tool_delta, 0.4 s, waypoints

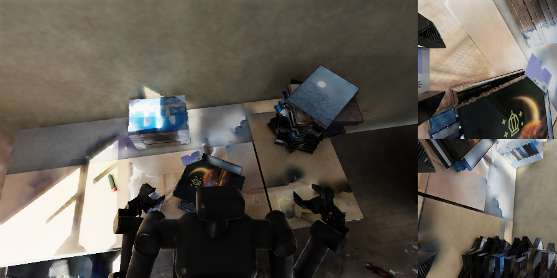R 490 1232 359, -29 59 75, 94 2 35, 103. L -264 1402 371, 39 75 53, 81 0 -59, 63. Camera 1538, 1 89 46, 100 -1 0

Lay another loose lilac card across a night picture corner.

L537486492536502459495
